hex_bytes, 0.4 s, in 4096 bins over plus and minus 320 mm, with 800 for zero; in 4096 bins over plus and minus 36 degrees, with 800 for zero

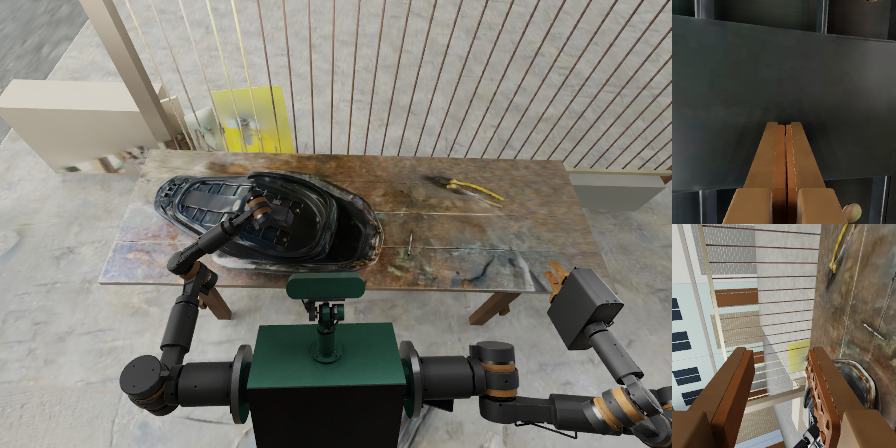R 491 713 333, -4 34 94, 1 94 -34, 23. L -183 1086 694, 10 94 33, 96 -1 -27, 0. Camera 1196, 2 85 53, 100 -2 0

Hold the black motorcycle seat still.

7E87EE81D78F804803B1380F8017F4804825807FFF
